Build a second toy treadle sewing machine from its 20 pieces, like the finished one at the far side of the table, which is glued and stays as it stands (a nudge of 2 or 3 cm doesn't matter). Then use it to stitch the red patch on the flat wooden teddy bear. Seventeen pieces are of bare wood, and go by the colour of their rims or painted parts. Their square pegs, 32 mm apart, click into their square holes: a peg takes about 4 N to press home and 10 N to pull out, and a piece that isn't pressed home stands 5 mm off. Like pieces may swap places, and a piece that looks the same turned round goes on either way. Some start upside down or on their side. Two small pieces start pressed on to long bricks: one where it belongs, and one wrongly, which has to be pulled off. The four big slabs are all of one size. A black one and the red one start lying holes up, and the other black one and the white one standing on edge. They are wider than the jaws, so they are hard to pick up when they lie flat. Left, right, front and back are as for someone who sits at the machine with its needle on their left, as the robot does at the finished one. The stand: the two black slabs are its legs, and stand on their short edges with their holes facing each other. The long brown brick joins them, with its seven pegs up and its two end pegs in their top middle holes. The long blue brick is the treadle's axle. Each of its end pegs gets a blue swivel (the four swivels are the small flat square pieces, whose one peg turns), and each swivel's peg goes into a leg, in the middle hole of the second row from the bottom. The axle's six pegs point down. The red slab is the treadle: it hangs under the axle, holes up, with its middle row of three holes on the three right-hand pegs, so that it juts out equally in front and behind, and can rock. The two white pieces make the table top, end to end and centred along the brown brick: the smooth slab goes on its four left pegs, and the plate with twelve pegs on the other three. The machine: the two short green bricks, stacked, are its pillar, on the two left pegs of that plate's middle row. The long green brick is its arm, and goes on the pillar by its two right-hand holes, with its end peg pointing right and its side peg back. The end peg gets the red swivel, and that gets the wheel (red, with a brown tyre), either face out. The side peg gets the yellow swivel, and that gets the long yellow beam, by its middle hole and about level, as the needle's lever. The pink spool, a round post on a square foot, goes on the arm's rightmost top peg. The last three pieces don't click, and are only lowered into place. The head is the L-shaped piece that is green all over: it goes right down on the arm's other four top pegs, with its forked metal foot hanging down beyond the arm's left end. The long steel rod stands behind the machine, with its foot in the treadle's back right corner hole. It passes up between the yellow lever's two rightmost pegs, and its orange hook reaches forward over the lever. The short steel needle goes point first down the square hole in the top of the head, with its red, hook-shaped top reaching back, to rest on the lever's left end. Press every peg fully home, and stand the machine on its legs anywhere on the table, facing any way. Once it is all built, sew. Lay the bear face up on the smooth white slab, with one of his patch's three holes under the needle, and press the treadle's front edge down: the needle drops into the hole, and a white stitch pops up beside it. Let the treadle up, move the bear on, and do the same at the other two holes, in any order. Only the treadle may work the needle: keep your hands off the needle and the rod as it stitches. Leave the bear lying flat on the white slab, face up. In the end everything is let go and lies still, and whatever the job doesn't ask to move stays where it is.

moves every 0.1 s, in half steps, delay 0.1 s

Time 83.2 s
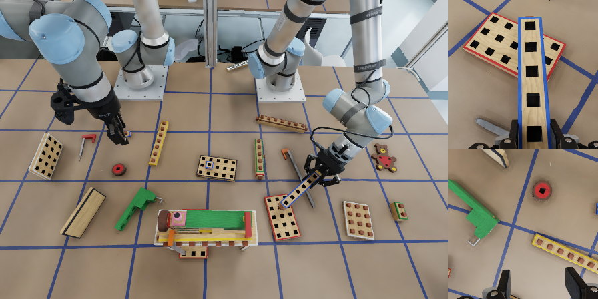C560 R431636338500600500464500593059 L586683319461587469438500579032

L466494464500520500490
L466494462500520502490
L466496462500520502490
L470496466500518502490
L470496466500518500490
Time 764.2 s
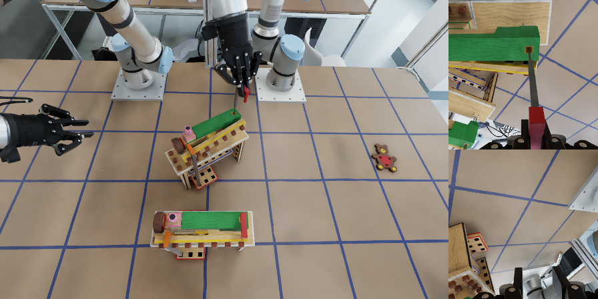C560 R409628338546570555455465582034 L519601351525587457585501553013

L498504500
L498506500
L500506500
L500506500
L500506500
L500506500
L500506500
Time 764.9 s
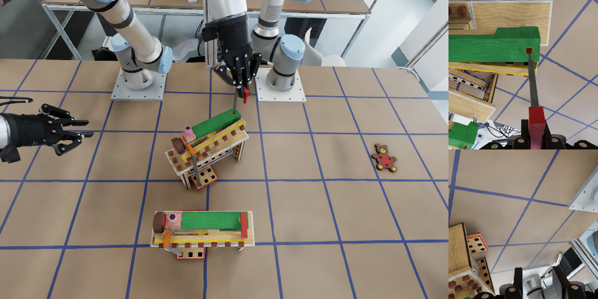C560 R409628338546570555455465582034 L519602351525587457585502553013

L500506500
L500504500
L500504500
L500506500
L500506500
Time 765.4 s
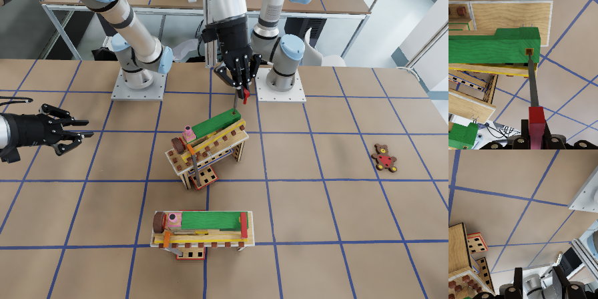C560 R409628338546570555455465582034 L519603351525587457585502553013

L500508500
L500508500
L500508500
L500508500
L500508500
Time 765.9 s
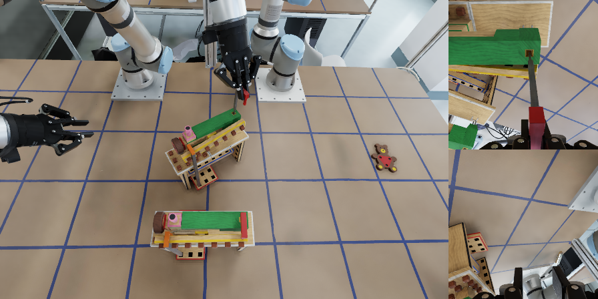C560 R409628338546570555455465582034 L519604351525587457585502553013

L500508500
L500508500
L498508500
L498508500
L498508500
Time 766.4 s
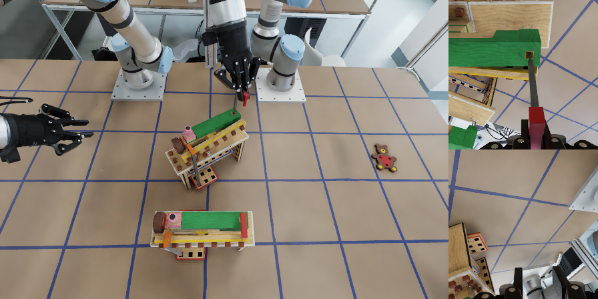C560 R409628338546570555455465582034 L519605351525587457585502553013

L500508500
L500508500
L500508500
L500508500
L500508500
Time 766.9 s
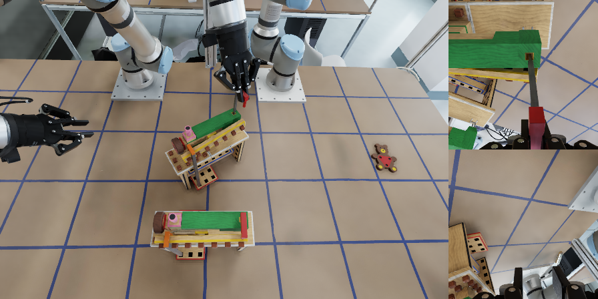C560 R409628338546570555455465582034 L519606351525587457585502553013

L498510500
L498510500
L498510500
L500510500
L500510500
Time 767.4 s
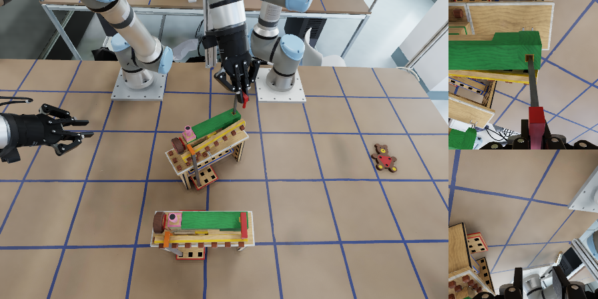C560 R409628338546570555455465582034 L519607351525587457585502553013

L500510498
L500510498
L500508498
L500510500
L500510500
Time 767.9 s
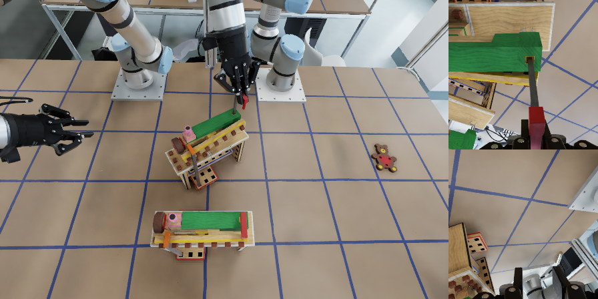C560 R409628338546570555455465582034 L519609351525587457585502553013

L500510500
L500510500
L498508498
L498506498
L498504498
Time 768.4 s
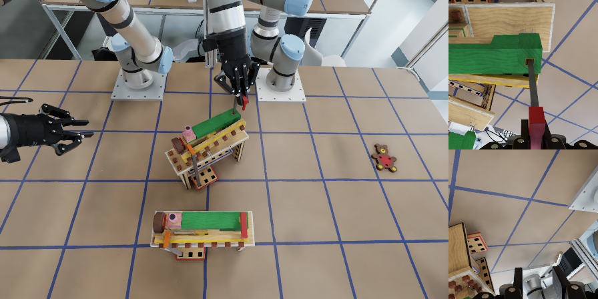C560 R409628338546570555455465582034 L519610351525587457585502553013

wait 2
L500512500
L500522500
L500530500
L500534500
L500534500
L500532500
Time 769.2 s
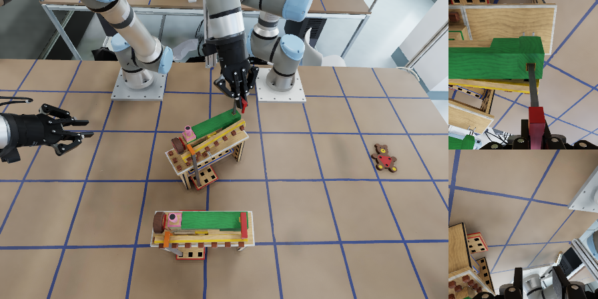C560 R409628338546570555455465582034 L519614351525587457585502553013

L500530500
L500528500
L500526500
L500524500
L500520500
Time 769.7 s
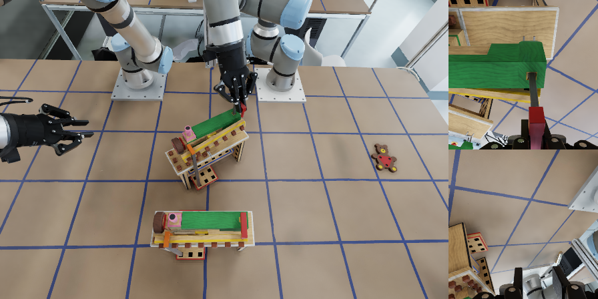C560 R409628338546570555455465582034 L519618351525587457585502553013

L500518500
L500516502
L500514502
L500514502
L500512500
